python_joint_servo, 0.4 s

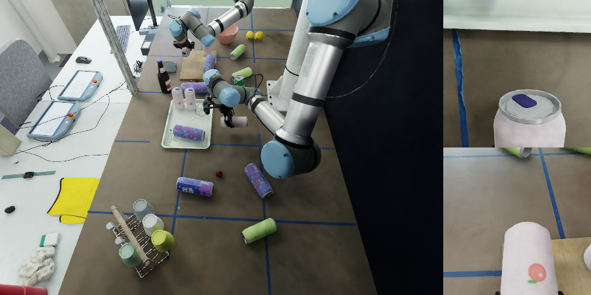R joints 49 -35 60 -111 96 135, 675 -344 100, -3 -60 -80, -100 5 0, 58. L joints -39 -108 -106 -85 -132 -57, 356 306 83, -31 -1 -95, 3 -100 0, 58. Camera 379 1110 1009, 2 -57 -82, -100 -3 -1
right.servo_j([0.850, -0.609, 1.042, -1.934, 1.672, 2.350])
right.gripper.move(0.058)
left.servo_j([-0.688, -1.880, -1.847, -1.490, -2.301, -0.995])
left.gripper.move(0.058)

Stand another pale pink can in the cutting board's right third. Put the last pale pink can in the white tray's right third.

right.servo_j([0.853, -0.608, 1.047, -1.938, 1.671, 2.348])
right.gripper.move(0.018)
left.servo_j([-0.690, -1.879, -1.851, -1.488, -2.303, -0.995])
left.gripper.move(0.017)
